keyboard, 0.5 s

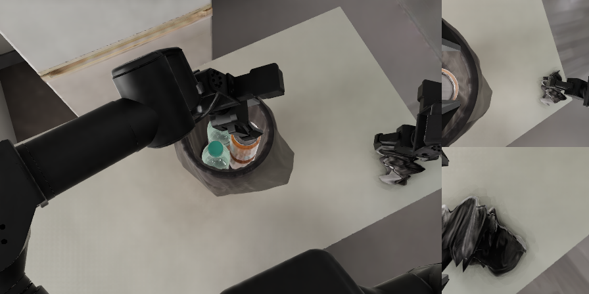R 443 982 263, 0 100 0, 97 0 -24, 106. L 66 763 276, 54 84 7, 8 3 -100, 57. Camera 1050, 0 96 27, 100 0 0

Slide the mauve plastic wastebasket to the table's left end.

L> a14 r11 w32 i1 q24 l6 x1
